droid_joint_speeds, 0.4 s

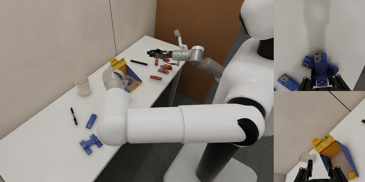R joints 3 8 -17 -126 66 18 -41, 497 -104 229, 94 25 -24, -3 -62 -78, 31. L joints -93 40 110 -81 -35 55 -50, 454 221 26, 0 0 -100, -95 -32 0, 25. Camera 64 535 750, 44 -51 -74, -77 -64 -1

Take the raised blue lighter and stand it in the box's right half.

[0.04, 0.05, -0.21, 0.01, -0.05, -0.18, -0.09, 0.58, -0.29, 0.03, 0.08, -0.11, -0.05, 0.01, -0.18, 1.00]
